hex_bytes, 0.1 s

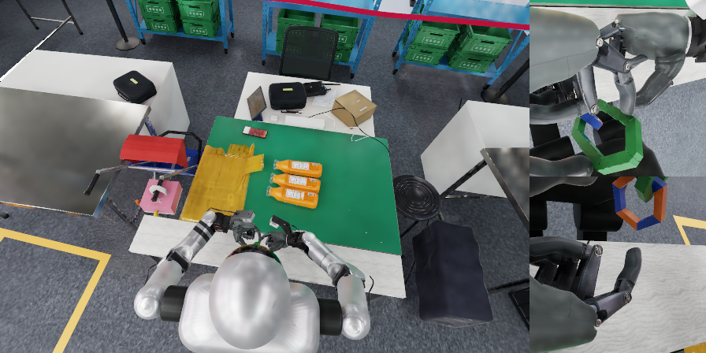R 24 1202 396, -86 3 -51, -45 46 77, 58, tips 12 83 133, 8 144 142, -4 97 79, -24 102 82, -45 98 76. L -16 1126 379, 51 19 -84, -85 -6 -52, 43, tips -2 -94 126, -6 -139 144, -11 -95 78, -31 -98 78, -52 -94 71. Camera 1341, 2 84 54, 100 -3 0

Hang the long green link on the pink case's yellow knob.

8017FE8088008008006868008008008008008008008008008008008008008008007EA81D7F081A8087F4FFF800800800800800800800800800800800800800800800
